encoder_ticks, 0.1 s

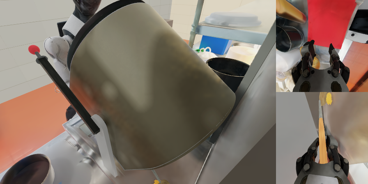R joints -68 -82 92 -82 12 22 11, 626 -251 242, 95 17 -26, -28 10 -95, 22. L joints 139 -16 -154 -127 12 -54 -61, 310 327 379, 28 -37 -88, -95 -24 -20, 45. Camera 919 -544 846, -52 60 -60, 76 65 0
1278,1116,3094,1111,2184,2302,2171,22,3633,1869,297,598,2189,1439,1355,45

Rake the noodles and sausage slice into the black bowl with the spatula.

1256,1096,3091,1073,2177,2319,2139,0,3633,1869,297,598,2189,1439,1355,46
